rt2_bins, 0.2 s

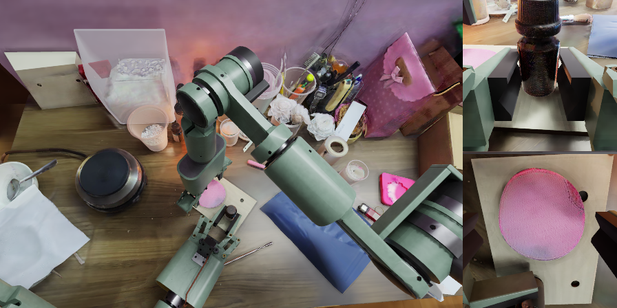R 448 19 36, -1 0 -100, 76 -65 -1, 73. L 385 -32 28, 80 -55 -26, -57 -82 0, 24. Camera 268 0 626, 42 -7 -91, -5 -100 5

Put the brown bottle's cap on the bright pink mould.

0 125 125 137 128 127 123 0 128 128 128 128 128 128 205
